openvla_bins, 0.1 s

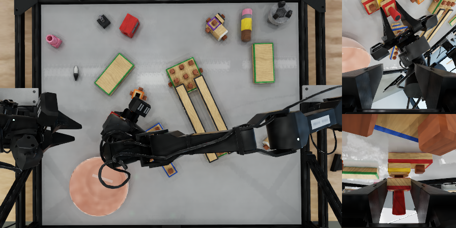R -173 14 671, -65 -40 65, -53 85 -1, 31. L -233 43 522, 73 12 67, 58 -64 -51, 45. Camera 716, -1 -1 -100

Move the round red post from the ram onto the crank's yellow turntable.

128 128 129 128 129 127 0 128 128 128 128 128 128 145
